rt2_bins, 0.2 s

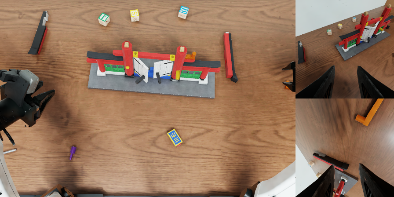R 391 -407 98, 39 25 -89, -89 -13 -43, 42. L 288 293 220, 70 -51 -50, -59 -81 0, 41. Camera 31 37 885, 33 -1 -94, 1 -100 1

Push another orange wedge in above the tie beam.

0 126 110 120 132 152 111 136 128 128 128 128 128 128 143
